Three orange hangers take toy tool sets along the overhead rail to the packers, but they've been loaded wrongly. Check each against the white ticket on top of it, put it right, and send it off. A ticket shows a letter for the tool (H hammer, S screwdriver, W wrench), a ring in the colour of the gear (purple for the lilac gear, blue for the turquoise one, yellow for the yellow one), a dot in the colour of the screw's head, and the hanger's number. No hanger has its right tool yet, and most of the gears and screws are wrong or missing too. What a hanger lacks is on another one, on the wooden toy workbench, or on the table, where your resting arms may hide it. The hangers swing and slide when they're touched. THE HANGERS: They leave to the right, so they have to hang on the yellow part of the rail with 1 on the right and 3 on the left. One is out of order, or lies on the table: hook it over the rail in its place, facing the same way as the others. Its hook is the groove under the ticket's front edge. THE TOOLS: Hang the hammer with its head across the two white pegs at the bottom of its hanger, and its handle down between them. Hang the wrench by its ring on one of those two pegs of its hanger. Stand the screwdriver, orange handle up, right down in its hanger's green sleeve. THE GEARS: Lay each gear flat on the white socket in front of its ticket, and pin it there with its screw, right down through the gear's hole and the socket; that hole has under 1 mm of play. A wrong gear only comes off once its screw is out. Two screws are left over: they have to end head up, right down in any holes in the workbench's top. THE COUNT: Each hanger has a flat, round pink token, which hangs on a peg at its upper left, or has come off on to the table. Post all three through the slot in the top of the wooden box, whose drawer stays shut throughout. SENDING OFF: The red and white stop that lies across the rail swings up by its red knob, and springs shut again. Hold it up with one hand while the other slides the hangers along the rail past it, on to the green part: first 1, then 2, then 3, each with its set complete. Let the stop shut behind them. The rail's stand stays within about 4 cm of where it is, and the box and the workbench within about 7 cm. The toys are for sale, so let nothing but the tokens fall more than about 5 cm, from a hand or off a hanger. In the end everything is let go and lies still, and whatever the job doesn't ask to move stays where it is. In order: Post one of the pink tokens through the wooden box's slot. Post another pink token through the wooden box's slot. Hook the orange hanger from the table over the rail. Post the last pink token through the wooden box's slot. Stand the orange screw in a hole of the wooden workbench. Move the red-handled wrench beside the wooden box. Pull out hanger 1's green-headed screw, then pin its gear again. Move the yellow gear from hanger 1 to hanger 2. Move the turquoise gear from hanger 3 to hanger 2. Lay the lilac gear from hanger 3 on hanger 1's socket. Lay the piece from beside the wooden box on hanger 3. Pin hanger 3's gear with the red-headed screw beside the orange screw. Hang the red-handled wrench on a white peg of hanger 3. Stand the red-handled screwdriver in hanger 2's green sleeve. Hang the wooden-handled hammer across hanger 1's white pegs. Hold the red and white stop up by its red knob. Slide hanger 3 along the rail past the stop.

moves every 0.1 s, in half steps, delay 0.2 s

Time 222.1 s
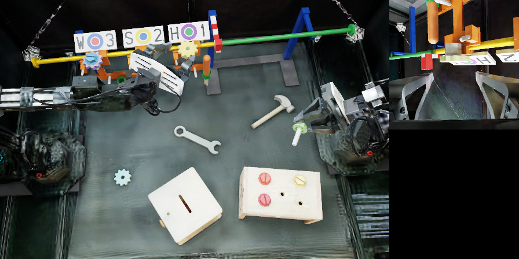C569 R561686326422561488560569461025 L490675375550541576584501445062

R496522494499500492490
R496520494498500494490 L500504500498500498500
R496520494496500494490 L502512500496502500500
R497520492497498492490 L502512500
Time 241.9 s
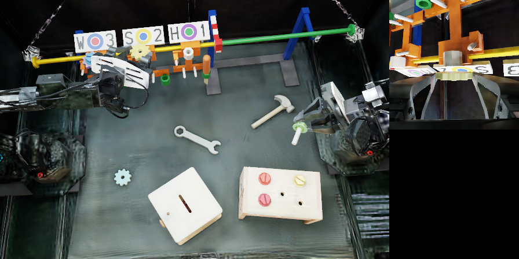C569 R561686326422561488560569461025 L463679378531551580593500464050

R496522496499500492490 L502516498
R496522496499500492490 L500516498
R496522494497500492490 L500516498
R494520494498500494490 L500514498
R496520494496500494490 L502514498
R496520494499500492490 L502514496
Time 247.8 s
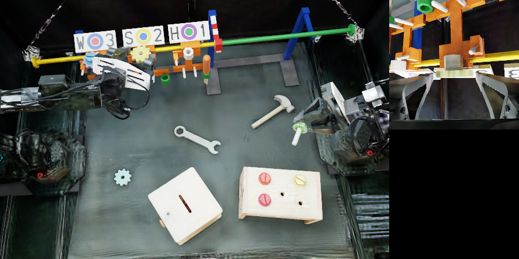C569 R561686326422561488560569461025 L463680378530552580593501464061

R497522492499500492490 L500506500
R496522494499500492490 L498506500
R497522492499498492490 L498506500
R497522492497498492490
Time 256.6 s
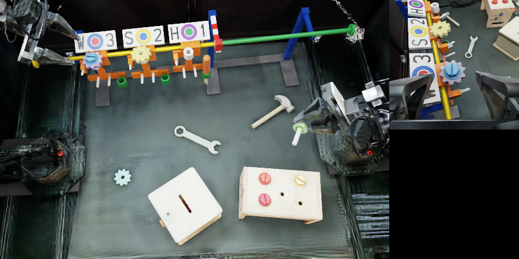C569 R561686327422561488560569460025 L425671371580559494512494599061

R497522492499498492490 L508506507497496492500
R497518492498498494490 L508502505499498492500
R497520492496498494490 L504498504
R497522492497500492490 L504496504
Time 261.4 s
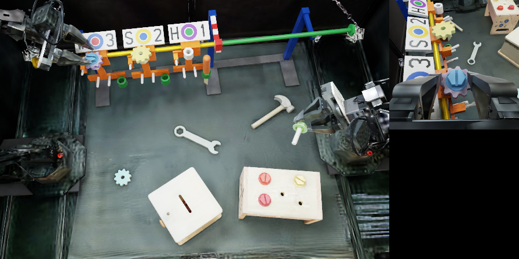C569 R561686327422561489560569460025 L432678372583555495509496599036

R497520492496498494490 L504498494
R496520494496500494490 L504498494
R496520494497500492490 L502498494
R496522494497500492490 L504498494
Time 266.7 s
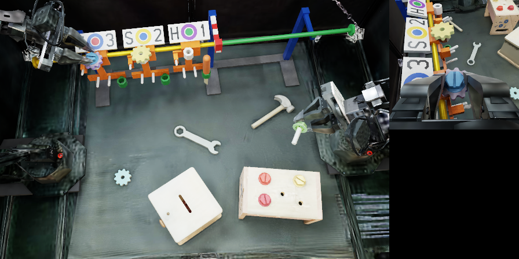C569 R561686327422561488560569461025 L433677371583555495509496599025

R496520494497500492490 L502498496
R496522494499500492490 L502498498
R496520494499500492490 L502500496
R497524492499498492490 L502500496
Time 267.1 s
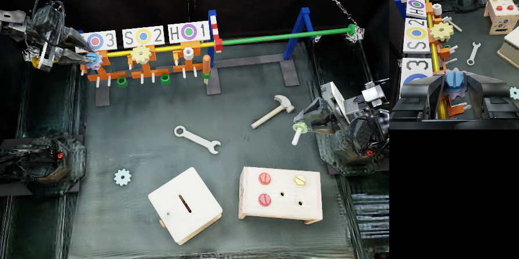C569 R561686327422561488560569460025 L433677371583555494510496599025

R497522492497498492490
R497522492497498492490 L502500496
R496520494496500494490
R496522494499500492490
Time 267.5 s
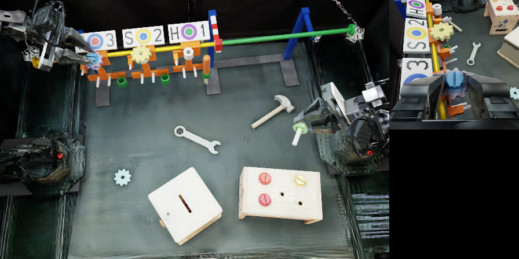C569 R561686326422561488560569461025 L433677371583555494510496599025

R496520494496500494490 L502498496
R496522494497500492490
R496522494497500492490
R496522494499500492490
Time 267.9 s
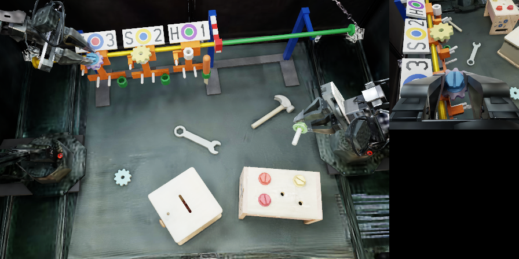C569 R561686326422561488560569460025 L433677371583555495510495599025

R496520494499500492490
R496522494499500492490
R496520494496500494490
R497522492497498492490
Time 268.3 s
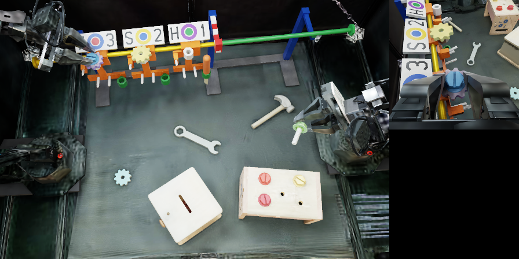C569 R561686327422561489560569460025 L433677371583555495510495599025

R497520492496498494490
R496522494497500492490
R496522496499500492490
R496522496499500492490
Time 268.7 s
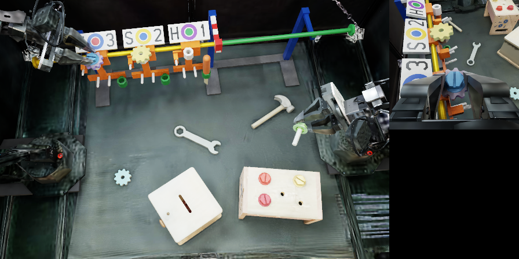C569 R561686326422561488560569460025 L433677371583555494510495599025

R496522494499500492490 L500500504490500499490
R496522494497500492490 L500498506482500499490
R497522492497500492490 L499494508478502498490
R496520494497500492490 L499494510476500498490
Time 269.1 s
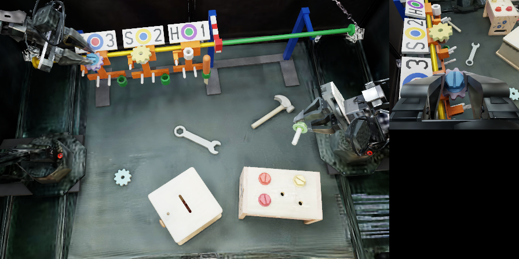C569 R561686326422561488560569460025 L433677371583554492510500600025

R496522496499500492490 L499490510480500497490
R494520494496500494490 L499484510484500497490
R494520494498500494490 L499476508490500499490
R496522494499500492490 L499468510
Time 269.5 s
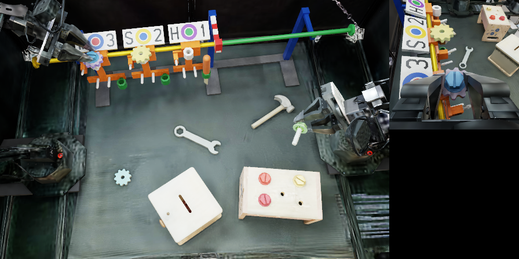C569 R561686326422561488560569460025 L433676372584552485510512599025

R497522492499498492490 L499456510
R497520492497498492490 L499446510
R497524492497498492490 L499442512
R496522496497500492490 L499440512
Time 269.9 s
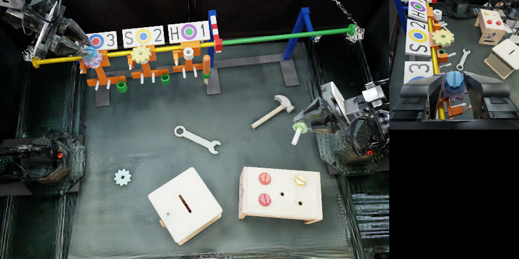C569 R561686326422561488560570461025 L433670373584552484509515598025

R496522496499500492490 L499458510
R496522496499500492490 L499478512
R496520494499500492490 L499492512
R496522494497502492490 L497494512
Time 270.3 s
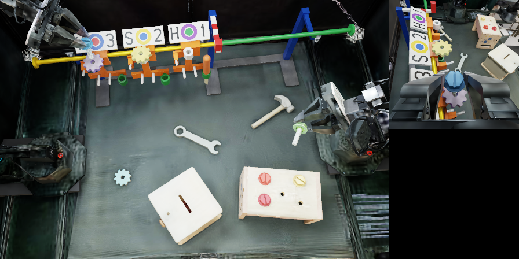C569 R561686327422561488560570461025 L433663373584552483511515598025

R497522492497500492490 L497494512
R497522492497498492490 L497496510
R497522492497498492490 L497498510
R496522494497500492490 L497498510
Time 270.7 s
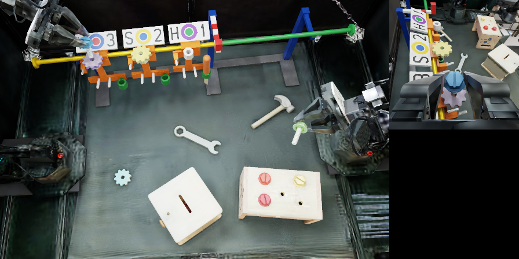C569 R561686326422561488560569461025 L433663373584552483511515598025

R496522496499500492490 L497498510
R496522496499500492490 L497496510
R496522494497500492490 L497498510
R496522494497500492490 L497498508
R496522496497500492490 L497498508
R496520496499500492490 L497498508
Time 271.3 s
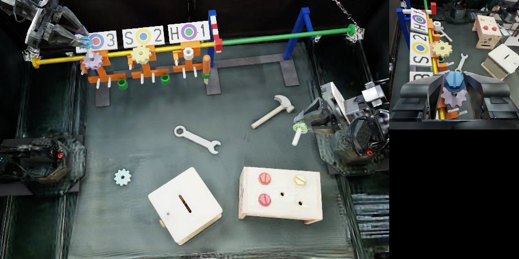C569 R561686326422561488560569460025 L433663373584552483511515598025

R496522496499502492490 L497496510
R496522494499500492490 L497498508
R495520492498498494490 L497498508
R495520492496498494490 L497498510
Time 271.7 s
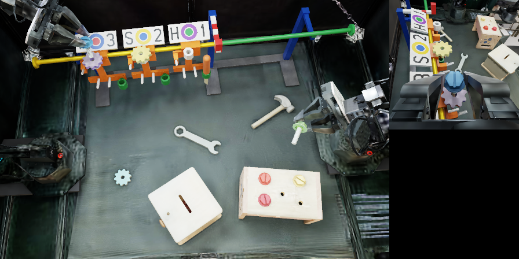C569 R561686327422561489560569460025 L433663373584552483511515598025

R495520492496500494490 L497500510
R496522496497500492490 L497498510
R496522494499500492490 L497498510
R496522494499500492490 L497498508
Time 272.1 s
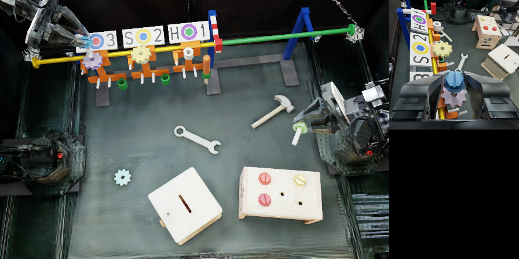C569 R561686326422561488560569461025 L433663373584552483511515598025

R496522494497500492490 L497498510
R497522492497500492490 L497498508
R496522494499500492490 L497498510
R496522494499500492490 L497498510
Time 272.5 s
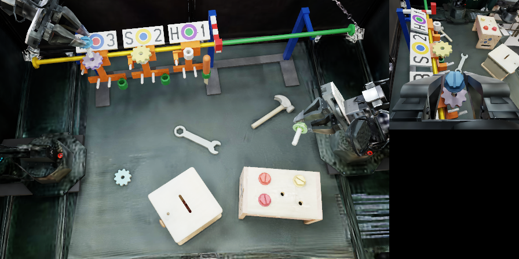C569 R561686326422561488560569460025 L433663373584552483511515598025

R497522492499498492490 L497498510
R497520492497498492490 L497498508
R497522492497498492490 L497498510
R496522496497500492490 L497498510
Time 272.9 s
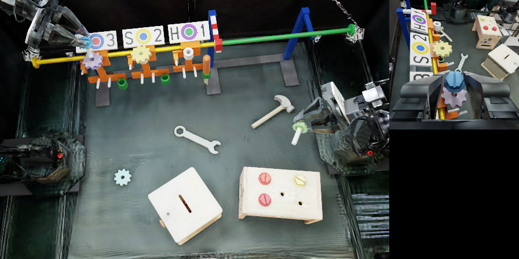C569 R561686326422561488560570461025 L433663373584552483511515598025

R496522496499500492490 L497498508
R496522496499500492490 L497496508
R496522494497500492490 L497498510
R496522494497500492490 L497498508
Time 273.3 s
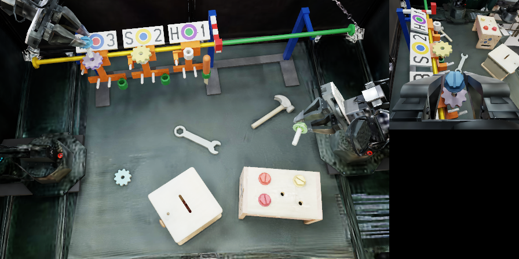C569 R561686326422561488560570461025 L433663373584552483511515598025

R496520494497500492490 L498500506
R496522494499500492490 L498498506
R496522494499500492490 L498500506
R496522494497500492490 L498498506
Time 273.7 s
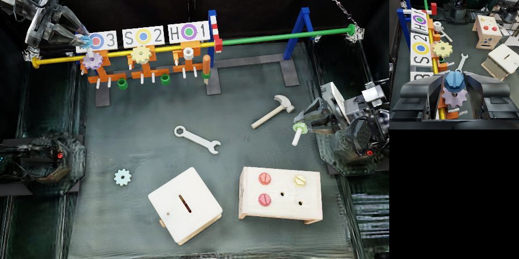C569 R561686327422561488560569460025 L433662373584552483511515598025

R497520492496500494490 L498500506
R496520494497500492490 L498500506
R496522494499500492490 L498500506
R496522494499500492490 L511474509502500496490
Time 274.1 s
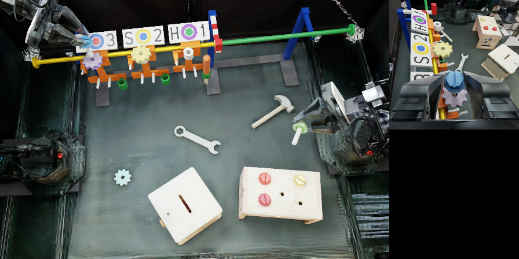C569 R561686327422561488560569460025 L433662373584552483511515598025

R497520492496498494490 L525446512504502494490
R497522492497498492490 L551450510507506492490
R494520494496500494490 L572466507509510491490
R496522496499500492490 L580480506509510491490
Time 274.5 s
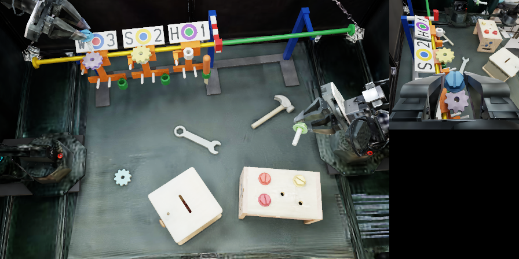C569 R561686326422561488560569461025 L437656375585550483512513598025

R496522494499500492490 L582484506509510491490
R496520496497500492490 L578486506507508490490
R497522492497500492490 L568488505507508490490
R496520494497500492490 L554490504505504492490
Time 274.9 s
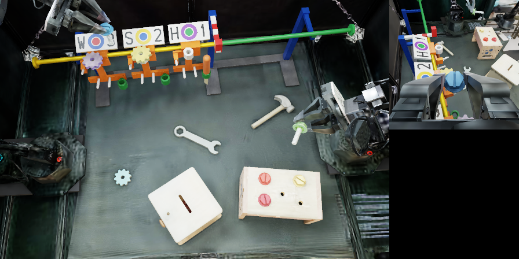C569 R561686326422561488560570461025 L451654376586546479519507598025

R496522494497500492490 L538504501504502496490
R496522494499500492490 L526514500504502498490
R496522494499500492490 L520520500
R496520494499500492490 L516526499
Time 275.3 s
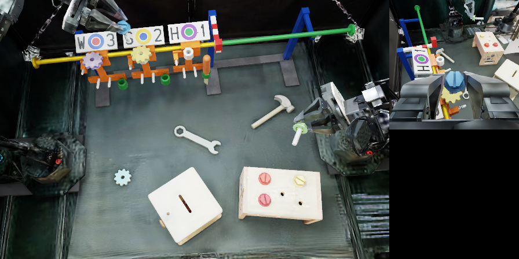C569 R561686327422561488560569460025 L459653376587544478522505597025

R497520492497498492490 L512524499500502500490
R497522492497498492490 L510522499
R496522494497500492490 L510522499
R496522494497500492490 L512520497502500498490
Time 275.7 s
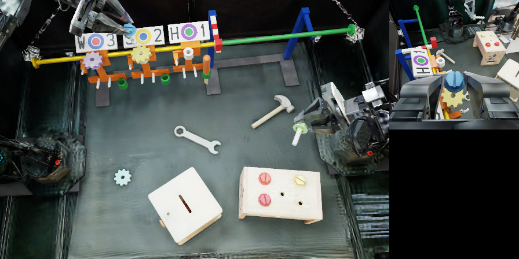C569 R561686326422561488561569461025 L461656376587544478523504597025

R496522494499500492490 L510518497
R496522496499500492490 L506512496
R496522494497500492490 L500506498
R496522494497500492490 L500504498
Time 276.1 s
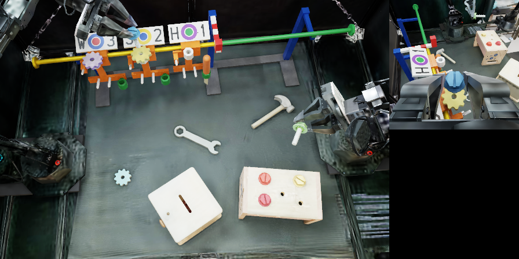C569 R561686327422561488560569460025 L463659376587543478523504597025

R494520494496500494490
R496520494498500494490
R496522494499500492490 L500504498
R496520494499500492490
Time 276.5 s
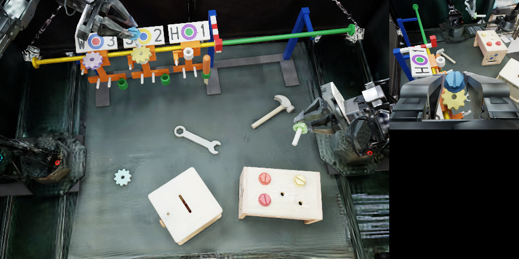C569 R561686327422561488560569460025 L463659376587543478523504597025

R497520492497498492490
R497522492497498492490
R494520494496500494490
R494522496497500492490
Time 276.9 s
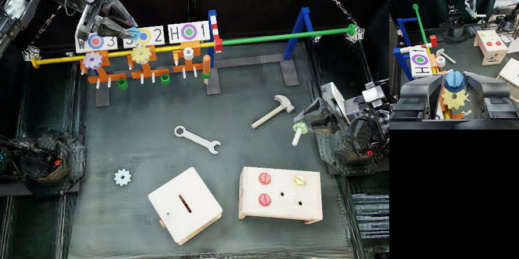C569 R561686326422561488561569461025 L463659376587543478523504597025

R496522494497500492490
R496520496497502492490
R496522494499500492490
R497520492499498492490
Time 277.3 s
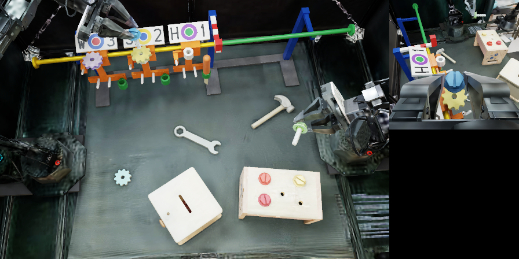C569 R561686327422561488560569460025 L463659376587543478523504597025

R497522492497498492490
R497522492497500492490
R496522496497502492490
R496522494499500492490
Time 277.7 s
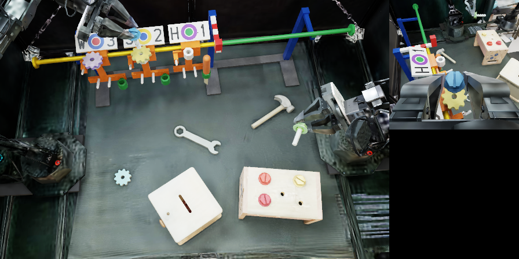C569 R561686326422561488560569460025 L463659376587543478523503597025

R497522492499498492490
R497522492499498492490
R497522492497498492490
R497522492497498492490
